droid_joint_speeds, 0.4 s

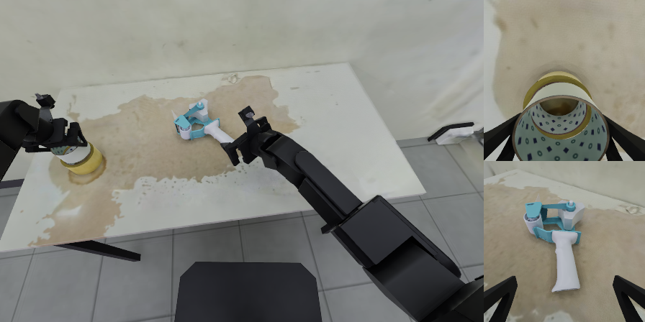R joints -19 8 39 -79 -18 9 27, 586 45 104, 63 62 -47, 70 -71 0, 100. L joints 25 -46 -17 58 51 -2 -70, 560 528 88, 21 1 -98, 18 -98 3, 80. Torso joints 40. Base. Camera 218 26 604, 50 1 -87, 1 -100 0

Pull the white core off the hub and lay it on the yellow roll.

[0.00, 0.00, 0.00, 0.00, 0.00, 0.00, 0.00, 0.00, 0.00, 0.00, -0.01, -0.02, 0.00, 0.00, 0.01, 0.61, 0.000, 0.000, 0.000, 0.000]
